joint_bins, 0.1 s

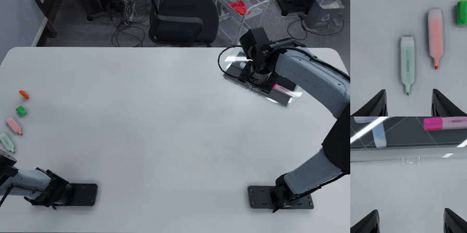R joints 19 96 78 -56 22 50, 361 -287 153, 37 -26 -89, -56 -83 1, 61. L joints 60 78 55 -45 6 11, 166 605 117, 27 27 -93, 74 -68 1, 42. Camera -91 -9 733, 47 0 -88, 1 -100 0

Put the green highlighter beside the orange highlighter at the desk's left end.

128 128 128 128 128 128 156 128 129 128 127 128 128 111
